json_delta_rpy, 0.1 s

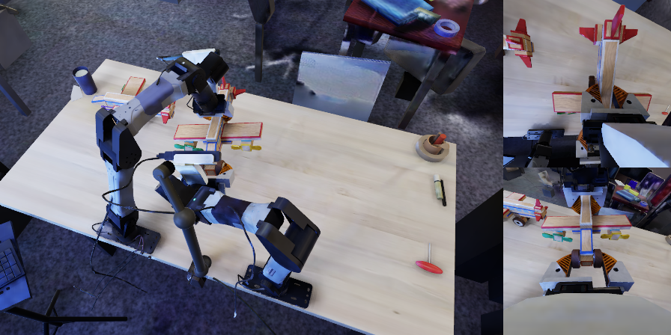R 225 37 173, 90 12 -42, 21 -96 18, 75. L 398 80 202, 30 -12 -95, 20 -96 19, 31. Camera -246 -248 1037, 51 17 -85, 32 -95 0

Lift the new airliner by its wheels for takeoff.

{"right": {"position": {"x": 4.7, "y": 0.7, "z": 0.8}, "rotation": {"roll": 0.5, "pitch": -0.4, "yaw": -0.1}, "grip": 0.36}, "left": {"position": {"x": 2.3, "y": 0.0, "z": -0.3}, "rotation": {"roll": 0.1, "pitch": -0.3, "yaw": 0.1}, "grip": 0.00}}
